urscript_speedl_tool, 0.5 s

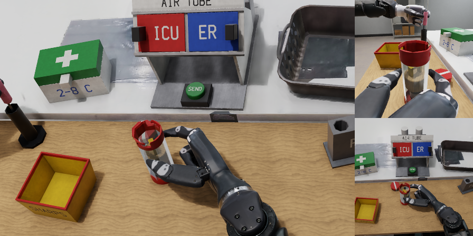R -182 640 472, -96 9 27, 27 2 96, 41, tips 8 88 167, 8 148 177, -5 102 119, -25 104 120, -43 106 119. L -439 572 596, 95 27 16, -17 2 98, 15, tips -17 91 164, -18 134 174, -2 100 118, 18 103 120, 36 106 119. Camera 693, -17 76 63, 98 22 0

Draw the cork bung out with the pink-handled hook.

speedl(in_tool([0.000, 0.000, 0.000, 0.00, 0.00, 0.00]), a=5) # right
rq_move(255) # right
set_thumb([0.000, 0.000, 0.000]) # right
set_index([0.000, 0.000, 0.000]) # right
set_middle([0.000, 0.000, 0.000]) # right
set_ring([0.000, 0.000, 0.000]) # right
set_little([0.000, 0.000, 0.000]) # right
speedl(in_tool([-0.107, -0.001, -0.027, 0.00, 0.00, 0.00]), a=5) # left
rq_move(255) # left
set_thumb([0.000, 0.000, 0.000]) # left
set_index([0.000, 0.000, 0.000]) # left
set_middle([0.000, 0.000, 0.000]) # left
set_ring([0.000, 0.000, 0.000]) # left
set_little([0.000, 0.000, 0.000]) # left
